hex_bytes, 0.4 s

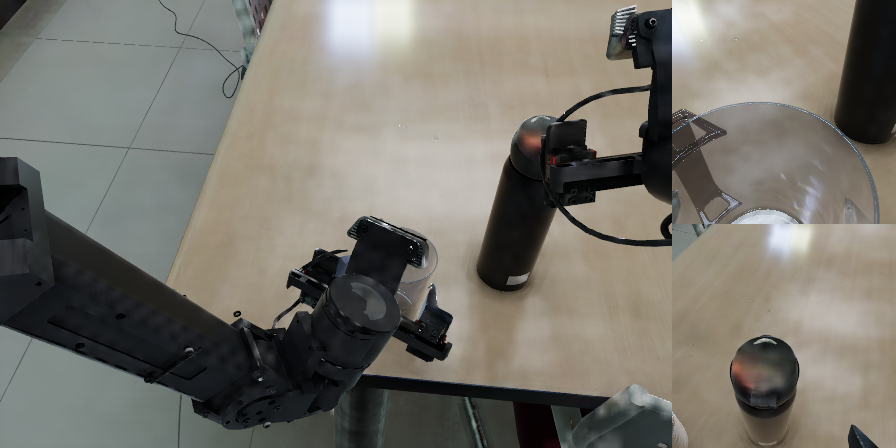R 220 327 383, -15 49 86, 99 0 17, 88. L 62 530 396, 44 35 83, 87 7 -49, 76. Camera 599, 0 75 67, 100 0 0

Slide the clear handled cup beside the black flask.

8008008008008008000137923097167128108269A8
